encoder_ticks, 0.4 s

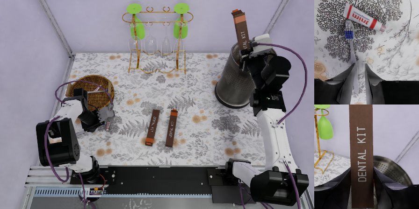R joints -6 63 63 4 -14 -16, 390 -312 393, 99 14 6, 12 -95 30, 34. L joints 10 86 47 -51 13 78, 223 342 20, 7 -21 -98, -93 -38 2, 16. Camera -171 14 943, 50 1 -86, 1 -100 -1
1977,2767,2760,2095,1885,1866,34,2165,3024,2583,1473,2201,2938,16

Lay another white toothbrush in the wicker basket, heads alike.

1899,2914,2662,2626,1968,2019,24,2174,3034,2581,1491,2187,2936,0
